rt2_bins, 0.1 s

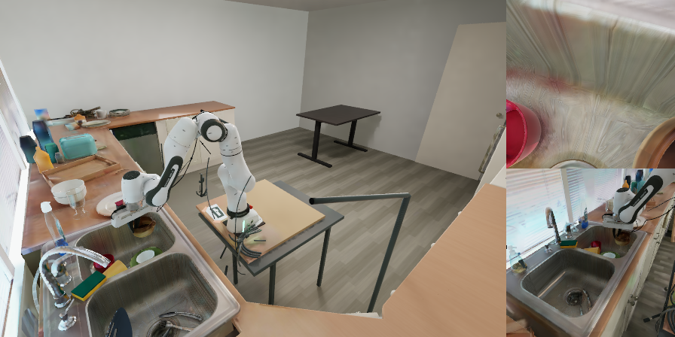R 523 -168 -11, 13 -18 -98, -94 -33 -7, 7. Camera 645 979 814, -55 -71 -44, -79 62 0

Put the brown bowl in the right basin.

0 129 129 109 128 128 128 255
